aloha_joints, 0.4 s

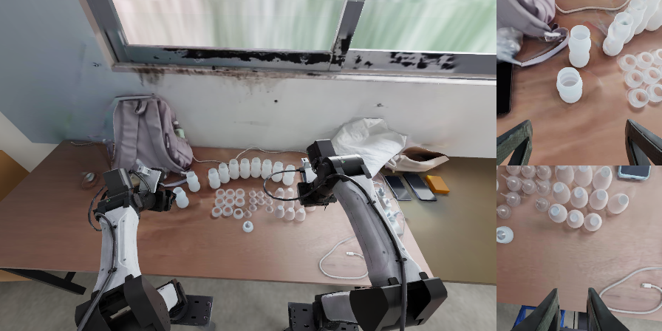R joints 12 82 91 -82 0 3, 278 -170 244, 28 6 -96, 16 -99 -2, 24. L joints 31 68 58 -43 27 28, 301 323 203, 70 -11 -71, -13 -99 3, 74. Camera -87 -3 799, 67 4 -74, 6 -100 0
[0.544, 1.180, 1.015, -0.754, 0.476, 0.497, 0.76, 0.210, 1.430, 1.589, -1.437, -0.002, 0.056, 0.25]

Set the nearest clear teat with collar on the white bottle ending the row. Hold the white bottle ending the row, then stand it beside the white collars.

[0.670, 1.239, 0.808, -0.420, 0.743, 0.625, 0.75, 0.372, 1.528, 1.573, -1.392, 0.034, 0.185, 0.24]
